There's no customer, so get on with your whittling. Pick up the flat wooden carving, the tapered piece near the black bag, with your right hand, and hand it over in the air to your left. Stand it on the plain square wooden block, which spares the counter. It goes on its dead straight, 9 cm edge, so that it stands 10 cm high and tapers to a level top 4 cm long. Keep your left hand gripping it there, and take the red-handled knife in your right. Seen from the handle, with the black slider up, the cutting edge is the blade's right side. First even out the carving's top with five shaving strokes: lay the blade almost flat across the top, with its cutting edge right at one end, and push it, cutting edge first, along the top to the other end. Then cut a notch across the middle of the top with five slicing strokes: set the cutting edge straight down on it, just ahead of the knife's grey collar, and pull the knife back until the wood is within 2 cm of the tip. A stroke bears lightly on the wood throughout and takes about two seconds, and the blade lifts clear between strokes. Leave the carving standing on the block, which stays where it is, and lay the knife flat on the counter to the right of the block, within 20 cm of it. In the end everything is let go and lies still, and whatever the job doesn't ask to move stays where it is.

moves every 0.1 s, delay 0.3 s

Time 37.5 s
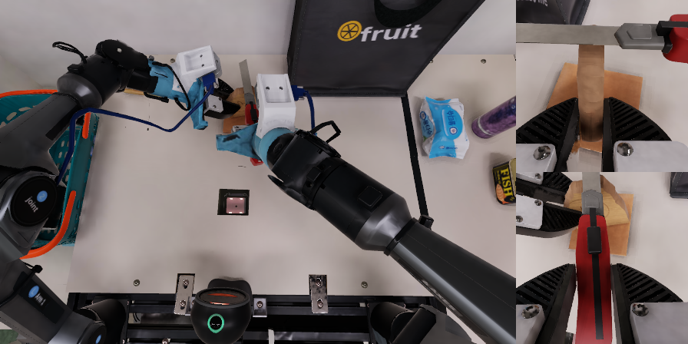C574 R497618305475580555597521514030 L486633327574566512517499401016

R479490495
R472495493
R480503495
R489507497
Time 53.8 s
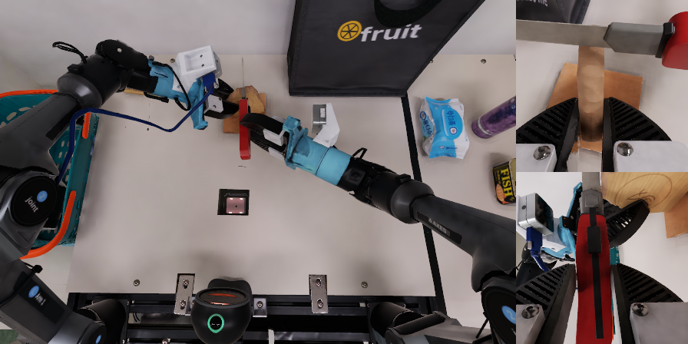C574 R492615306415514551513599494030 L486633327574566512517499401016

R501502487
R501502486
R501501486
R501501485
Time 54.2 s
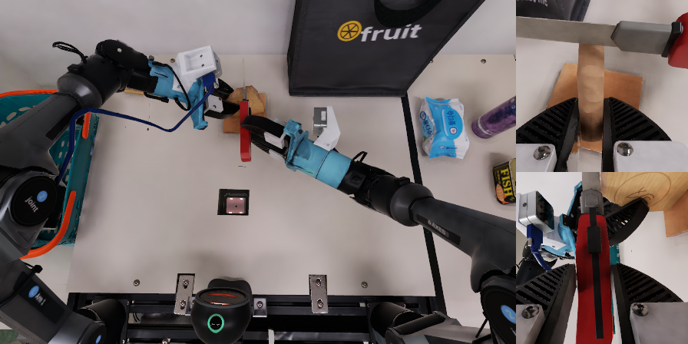C574 R492615304415513551512599494030 L486633327574566512517499401016

R501502485
R500502486
R500501486
R500501486
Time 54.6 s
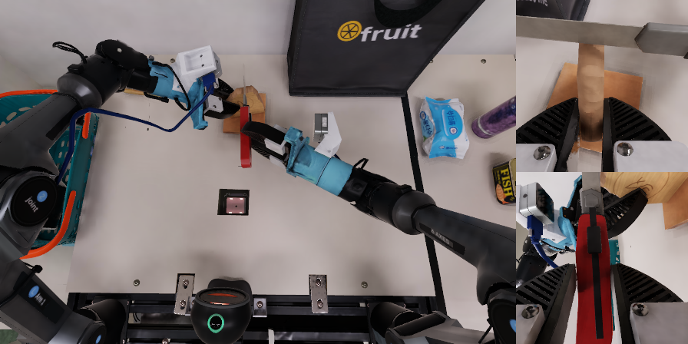C574 R493615301415513551512599494030 L486633327574566512517499401016

R501501485
R501501485
R501501486
R501501486
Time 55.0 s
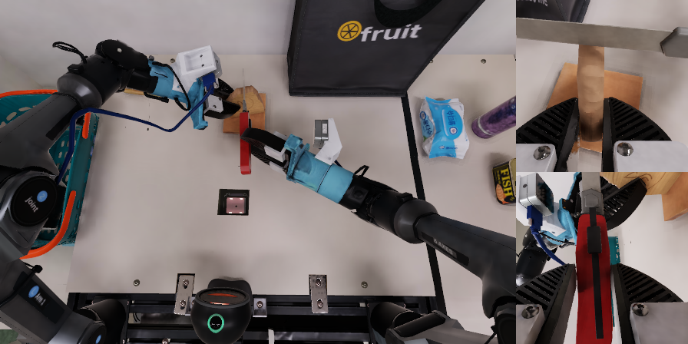C574 R492615298415513551512599494030 L486633327574566512517499401016

R501501486
R501501486
R501501485
R501501486
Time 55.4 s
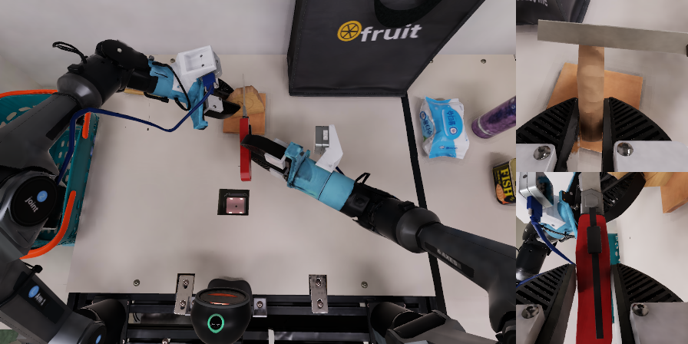C574 R492615295415513551512599494030 L486633327574566512517499401016

R501496489
R501490492
R501488505
R501489516
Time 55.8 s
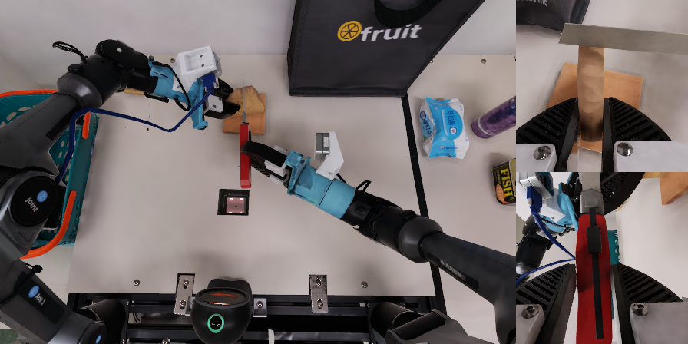C574 R492614292415513551512599494030 L486633327574566512517499401016

R499492529
R500495538
R500502534
R500505526
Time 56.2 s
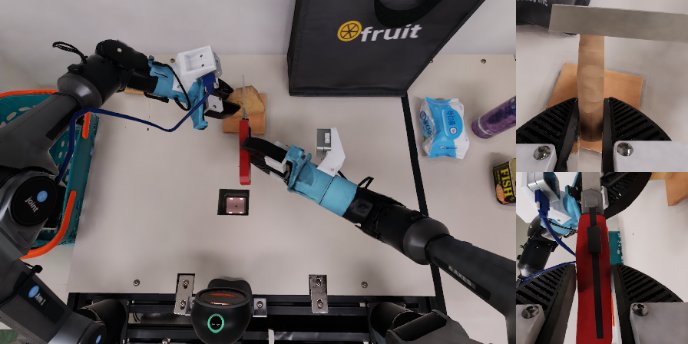C574 R492611295415513551512599494030 L486633327574566512517499401016

R500508513
R500509506
R501509502
R500508501
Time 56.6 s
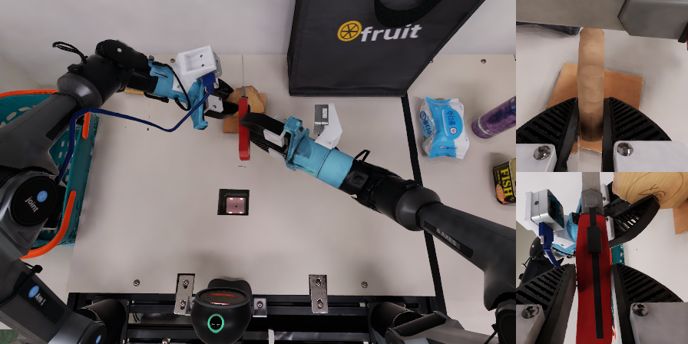C574 R492612305415513552512599494030 L486633327574566512517499401016

R500504497
R501503494
R501502491
R501502489
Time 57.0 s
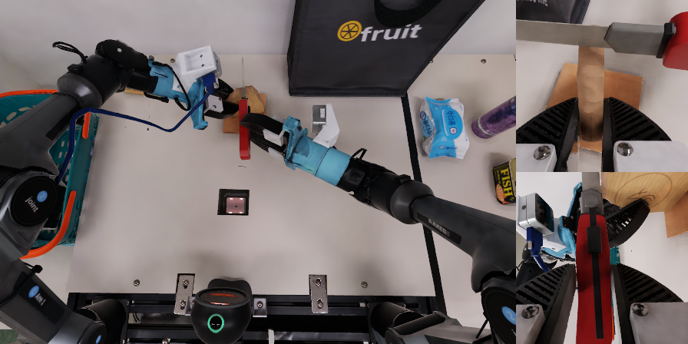C574 R492615305415514551512599493030 L486633327574566512517499401016

R502502487
R501502486
R501502486
R501501486
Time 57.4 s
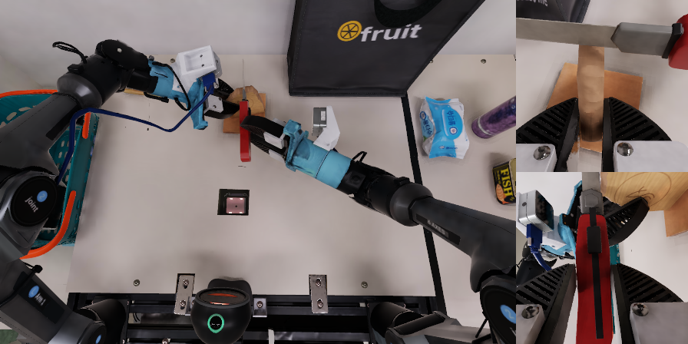C574 R492615304415513551512599494030 L486633327574566512517499401016

R501501486
R501501485
R501501485
R500501485
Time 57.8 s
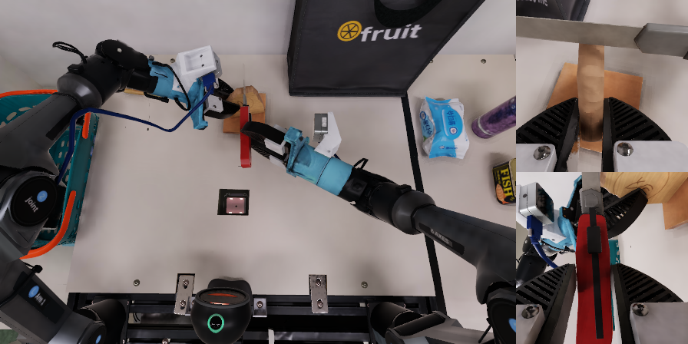C574 R492615301415513551512599494030 L486633327574566512517499401016

R500501486
R501501486
R501501486
R501501485
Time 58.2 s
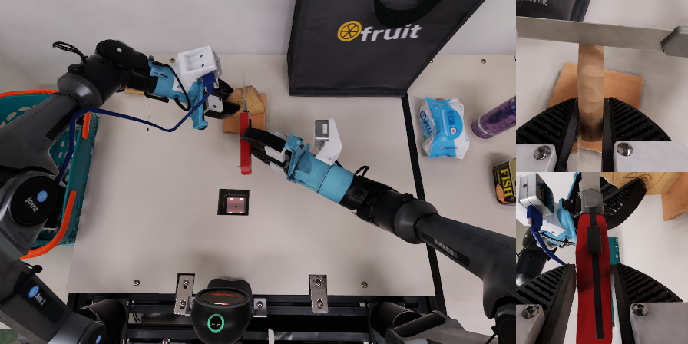C574 R492615298415513551512599494030 L486633327574566512517499401016

R501501485
R501501486
R501501486
R501501486
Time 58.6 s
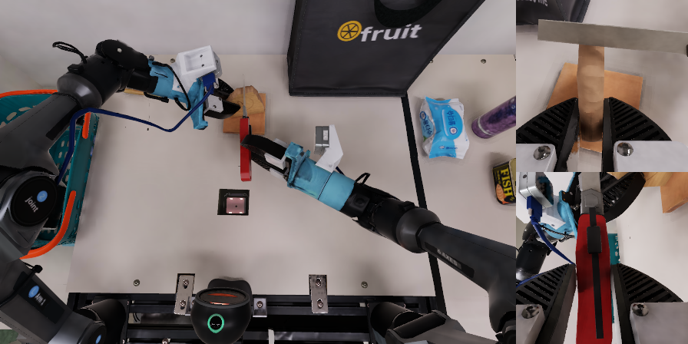C574 R493615294415513551512599494030 L486633327574566512517499401016

R501495489
R501490492
R501488505
R500489516
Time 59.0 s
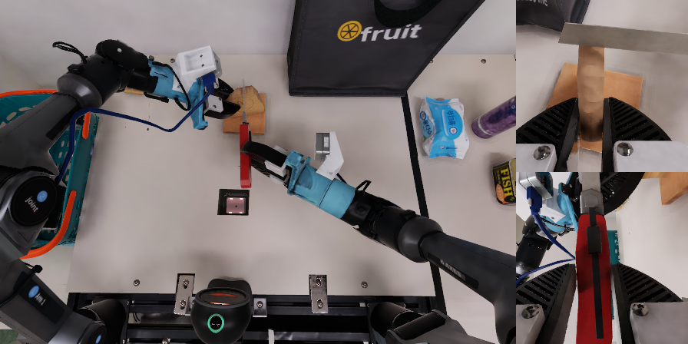C574 R492615292415513551512599494030 L486633327574566512517499401016

R499492529
R500495538
R500502534
R500505526
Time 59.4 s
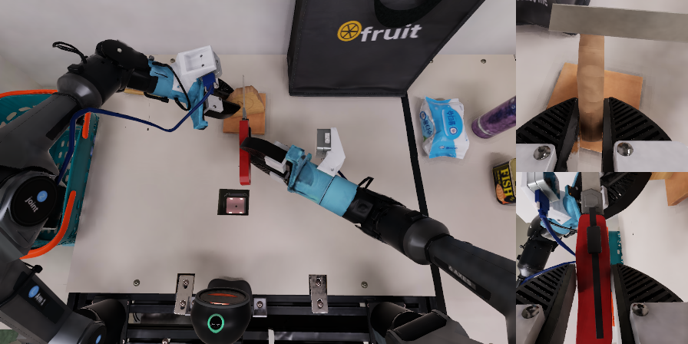C574 R492611294415513551512599494030 L486633327574566512517499401016

R500504513
R501502505
hold
hold
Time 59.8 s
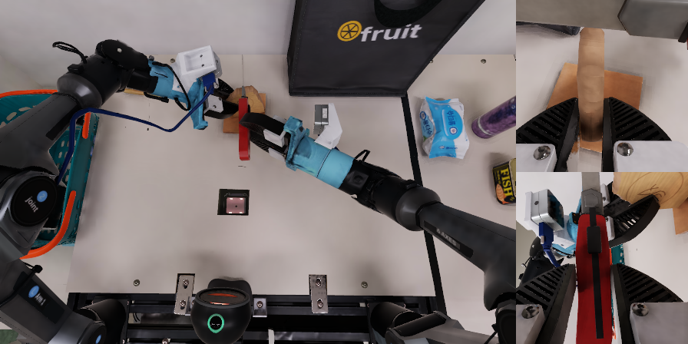C574 R492611305415513552512599494030 L486633327574566512517499401016

hold
R500503501
R500507501
R500509501
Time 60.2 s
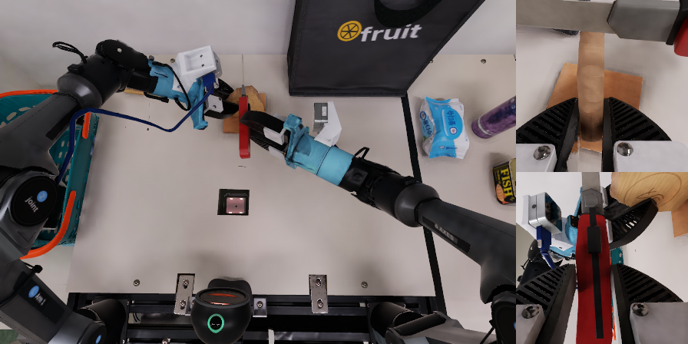C574 R492612305415514551512599493030 L486633327574566512517499401016

R500508501
R500504498
R501503495
R501502491
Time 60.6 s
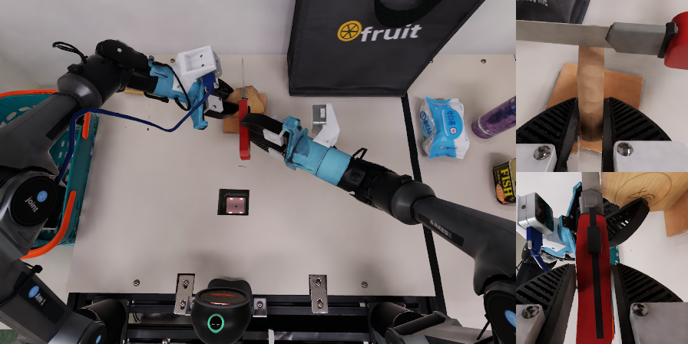C574 R492614305415515551513599493030 L486633327574566512517499401016

R501502488
R502502487
R501502486
R500502486
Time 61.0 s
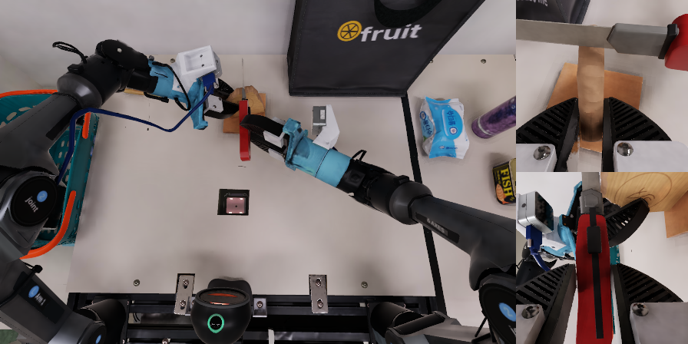C574 R492615305415513551512599494030 L486633327574566512517499401016

R500502486
R500501485
R500501485
R500501485
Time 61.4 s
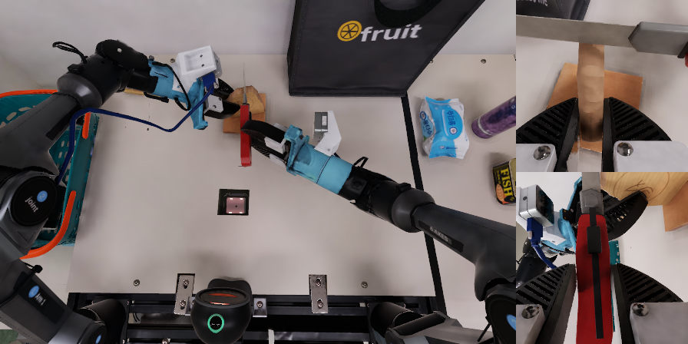C574 R493615302415513552512599494030 L486633327574566512517499401016

R500502486
R501502486
R501501485
R501501485
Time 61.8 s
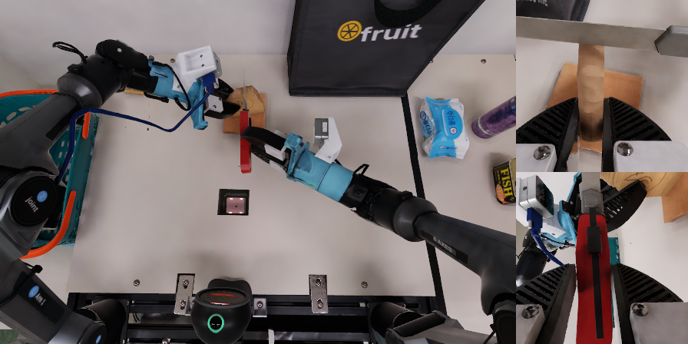C574 R492615299415513551512599494030 L486633327574566512517499401016

R500501486
R500501486
R500501486
R501501485
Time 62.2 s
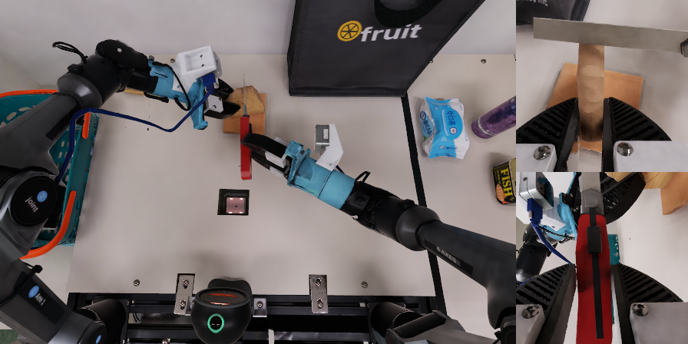C574 R493615296415513551512599494030 L486633327574566512517499401016

R501501485
R501496489
R500491492
R500488505
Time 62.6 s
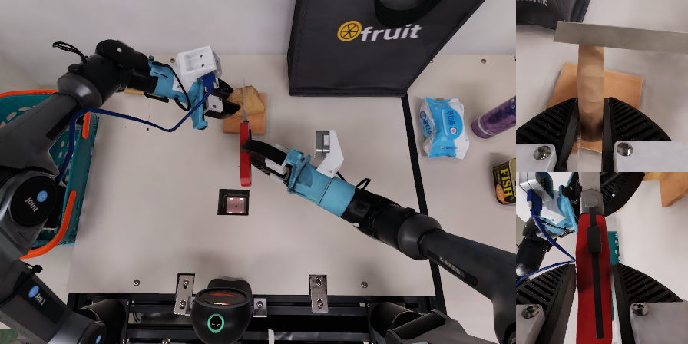C574 R493615292415513551512599494030 L486633327574566512517499401016

R500488516
R499491529
R499495538
R499502533
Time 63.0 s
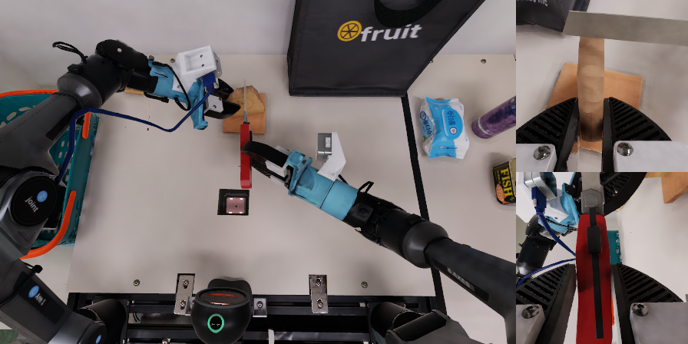C574 R493613292416514552512599493030 L486633327574566512517499401016

R500505525
R500508513
R500509506
R500510502
